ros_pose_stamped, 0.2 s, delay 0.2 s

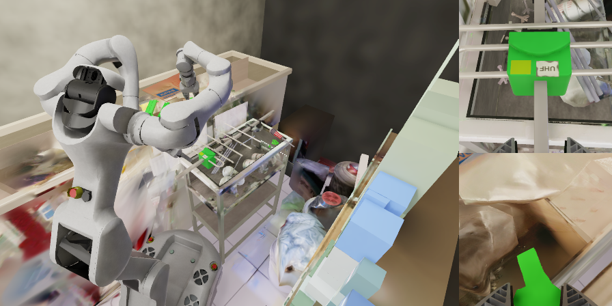R 654 96 324, 45 22 -86, 44 -90 0, 39. L 359 -10 137, 49 -20 -85, -37 -93 1, 38. Camera -416 -560 978, 70 27 -66, 37 -93 0
right_pose: {position: {x: 0.6537, y: 0.0960, z: 0.3236}, orientation: {x: -0.941, y: -0.216, z: -0.254, w: 0.057}}
right_gripper: {position: 0.0392}
left_pose: {position: {x: 0.3594, y: -0.0105, z: 0.1368}, orientation: {x: 0.944, y: -0.179, z: 0.272, w: 0.055}}
left_gripper: {position: 0.0384}

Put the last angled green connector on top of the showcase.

right_pose: {position: {x: 0.6464, y: 0.1247, z: 0.2850}, orientation: {x: -0.939, y: -0.229, z: -0.250, w: 0.062}}
right_gripper: {position: 0.0000}
left_pose: {position: {x: 0.3595, y: -0.0103, z: 0.1368}, orientation: {x: 0.944, y: -0.179, z: 0.272, w: 0.055}}
left_gripper: {position: 0.0398}
